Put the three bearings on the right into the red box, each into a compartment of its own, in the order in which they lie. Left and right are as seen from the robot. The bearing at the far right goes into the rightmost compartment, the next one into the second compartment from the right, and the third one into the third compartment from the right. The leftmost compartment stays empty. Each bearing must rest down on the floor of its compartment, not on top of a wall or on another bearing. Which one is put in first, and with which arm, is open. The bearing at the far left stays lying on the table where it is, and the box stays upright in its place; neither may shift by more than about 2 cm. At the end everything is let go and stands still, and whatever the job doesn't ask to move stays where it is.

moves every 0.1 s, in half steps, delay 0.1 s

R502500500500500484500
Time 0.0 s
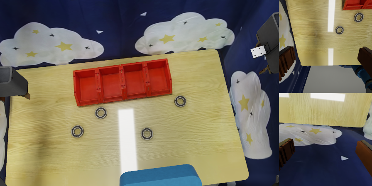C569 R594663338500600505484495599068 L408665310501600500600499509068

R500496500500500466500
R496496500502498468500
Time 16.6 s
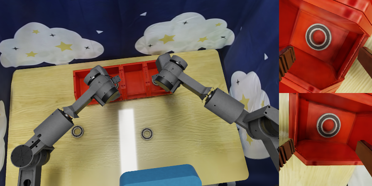C569 R527735357493597524468475591068 L471739348509596527551518416068

R525460497 L516458466
R522470501498500498500 L517470474498502498500
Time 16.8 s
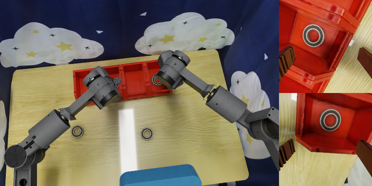C569 R529730356494597523468477592068 L472734344511596526550518415068

R514484502 L510486485
R504496500 L502496496
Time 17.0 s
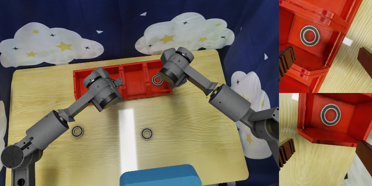C569 R532727357495597522468477592068 L474732342511596526550517415068

hold
hold
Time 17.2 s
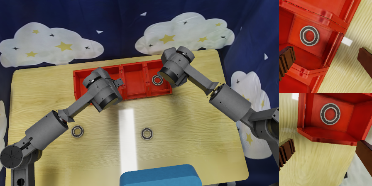C569 R532727357495597522468477592068 L474731341512596525550517415068

hold
L509506493
L536526468498504498500
L568546433497508494500
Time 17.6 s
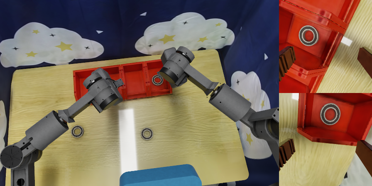C569 R532727357495597522468477592068 L475733340512596525550516415068

L592558402493512491500
L601560379491514489500
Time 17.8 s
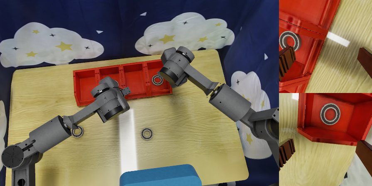C569 R532727357495597522468477592068 L484738331515596523547513413068

L598554364489514487500
L584544365489514487500
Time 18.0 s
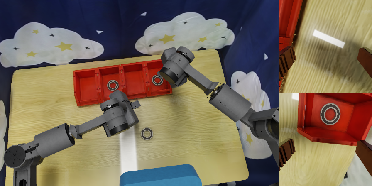C569 R532727357495597522468477592068 L494744318521596518544508410068

L563530387491510489500
L537516428493506491500
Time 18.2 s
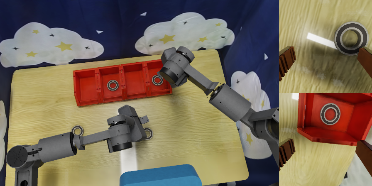C569 R532727357495597522468477592068 L503748303526596514540502408068

L515506472
L502500496
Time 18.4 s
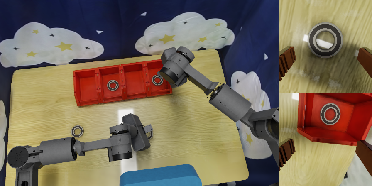C569 R532727357495597522468477592068 L506750297529595511538500407068

hold
hold
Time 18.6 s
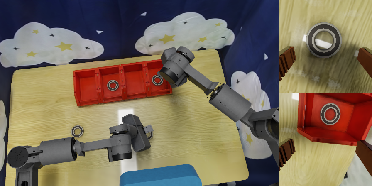C569 R532727357495597522468477592068 L506750297529595511538499407068

hold
L504508504
L505514507
L505516507
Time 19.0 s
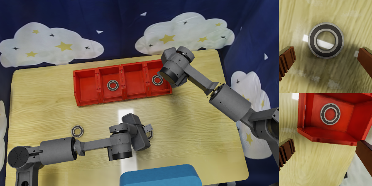C569 R532727357495597522468477592068 L506751298529595511539499408068

L504514504
L504512502
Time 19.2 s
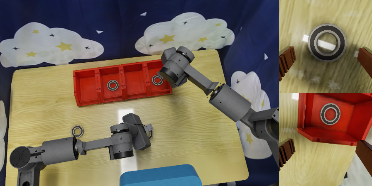C569 R532727357495597522468477592068 L507752298529595511539499408068

L504512502
L504510500502502502500
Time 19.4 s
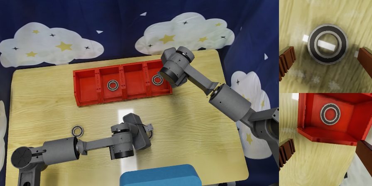C569 R532727357495597522468477592068 L507753299529595511539499408068

L504510500
L504510500
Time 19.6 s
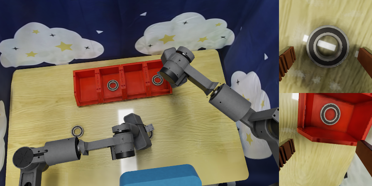C569 R532727357495597522468477592068 L508754299528595512538500407068

L502508502
L502506502
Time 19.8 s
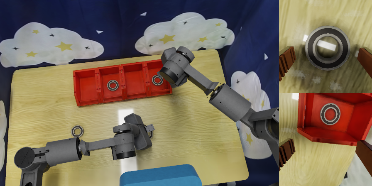C569 R532727357495597522468477592068 L508755299528595512538500407068

L502506500
L502506500
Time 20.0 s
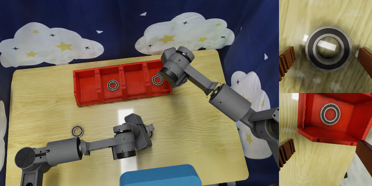C569 R532727357495597522468477592068 L508756299528595512538500407068

L502506500
L502504500
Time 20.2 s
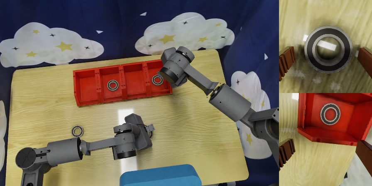C569 R532727357495597522468477592068 L508757299528595512538500407068

L502504500
L502504502
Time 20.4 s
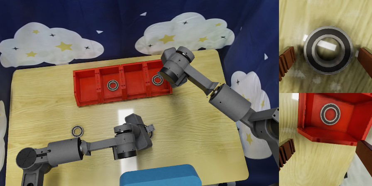C569 R532727357495597522468477592068 L508757299528595512538500407068

L502504500
L500504500
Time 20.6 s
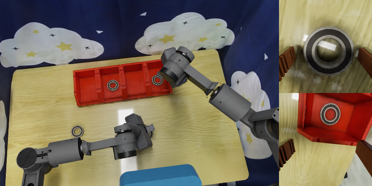C569 R532727357495597522468477592068 L508758299528595512538500407068

L500506502
L502506502
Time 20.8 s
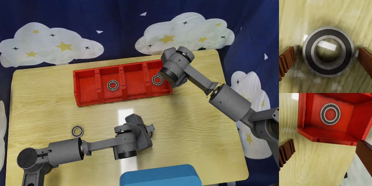C569 R532727357495597522468477592068 L508758299528595512538500407068

L502504500
L502504500
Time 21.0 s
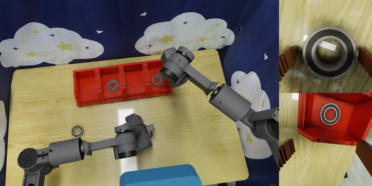C569 R532727357495597522468477592068 L509759300528595512538500407068

hold
hold
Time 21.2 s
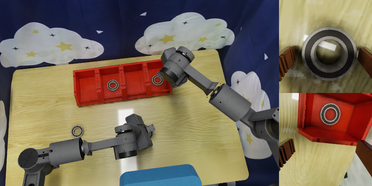C569 R532727357495597522468477592068 L509759300528595512538500407068

hold
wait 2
L500500500500500500472
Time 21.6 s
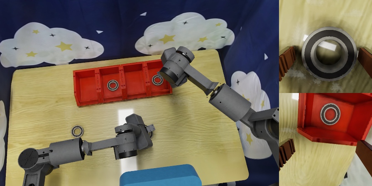C569 R532727357495597522468477592068 L509759300528595512538500407068

L500500500500500500472
L500500500500500500486
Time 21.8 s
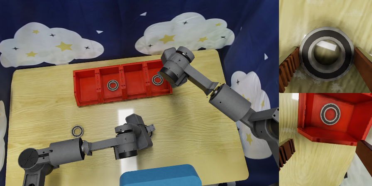C569 R532727357495597522468477592068 L509759300528595512538500407054

L500500500500500500486
L500500500500500500486
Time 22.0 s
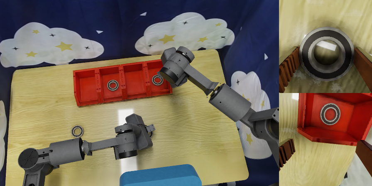C569 R532727357495597522468477592068 L509759300528595512538500407054

L500498502
L500494504
L493476529502498500490
L486458555504498500490
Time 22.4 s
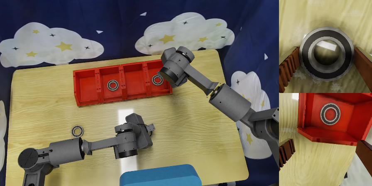C569 R532727357495597522468477592068 L508758301528595512538500407054

L482448570512494499490
L479446576518490500490
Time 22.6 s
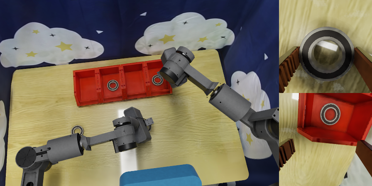C569 R532727357495597522468477592068 L507753308528595515539503408054

L479448578520490502490
L479448580522488503490
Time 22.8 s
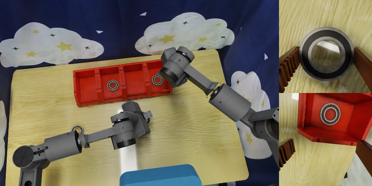C569 R532727357495597522468477592068 L505748315527594522542509410054

L479448578524488503490
L479448578524488503490
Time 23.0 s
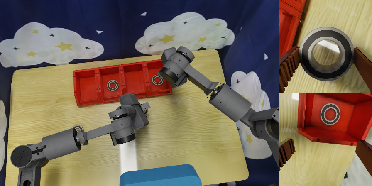C569 R532727357495597522468477592068 L502742324525592531546517413054

L479448578522488503490
L479448578522490503490
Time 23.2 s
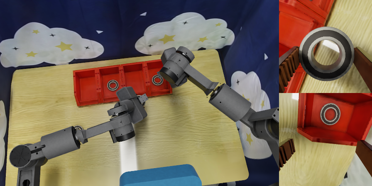C569 R532727357495597522468477592068 L500737333522589540549525417054

L484458565516492502490
L488466553510494501490
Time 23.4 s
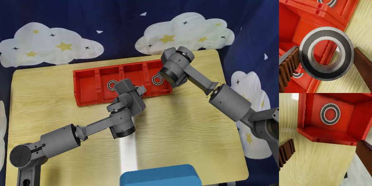C569 R532727357495597522468477592068 L498732340520586547552531421054

L493482527
L499496506
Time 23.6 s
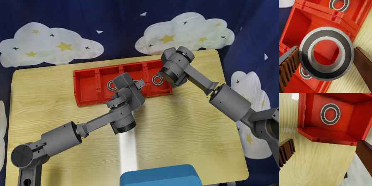C569 R532727357495597522468477592068 L497729345519585550554533423054

hold
hold
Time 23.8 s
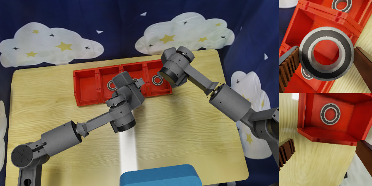C569 R532727357495597522468477592068 L496729346518585550554534423054

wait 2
L499510506
L498520514
L498522516
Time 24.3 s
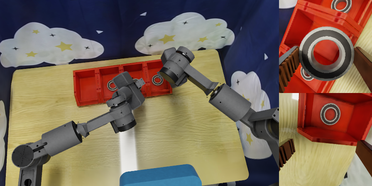C569 R532727357495597522468477592068 L497729346519585550554534423054

L500524516
L500524516
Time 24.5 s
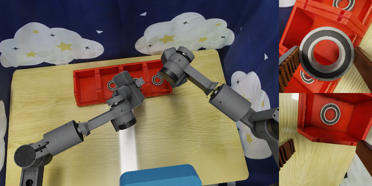C569 R532727357495597522468477592068 L496732348519585550554534423054

L500524514
L500522514
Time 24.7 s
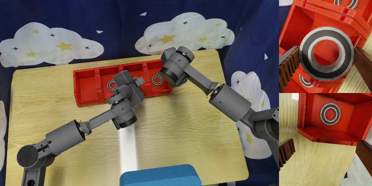C569 R532727357495597522468477592068 L496735350519585550554534423054

L500522514
L500524514
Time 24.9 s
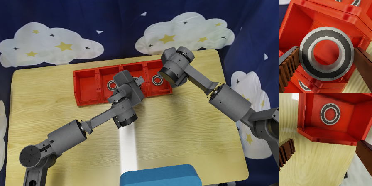C569 R532727357495597522468477592068 L496737352519585550554534423054

L500524514
L502524514
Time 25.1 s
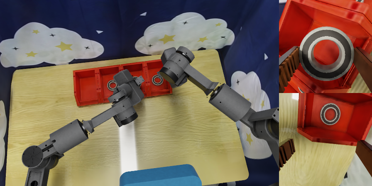C569 R532727357495597522468477592068 L496740353519585550554534423054

L502524514
L500522514
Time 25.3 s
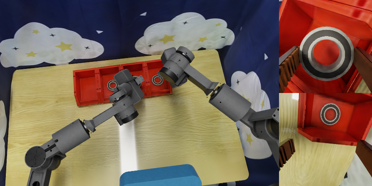C569 R532727357495597522468477592068 L496742355519585550554534423054

L501520512
L501514508
